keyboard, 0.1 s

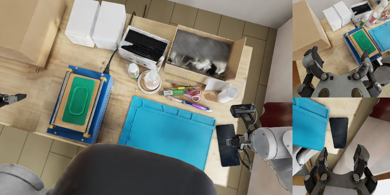R 335 810 -11, 0 100 1, 100 0 9, 85. L -408 652 171, 51 60 62, 76 2 -65, 121. Camera 913, 0 98 18, 100 0 0

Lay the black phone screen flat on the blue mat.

R> a1 f7 s1 x1
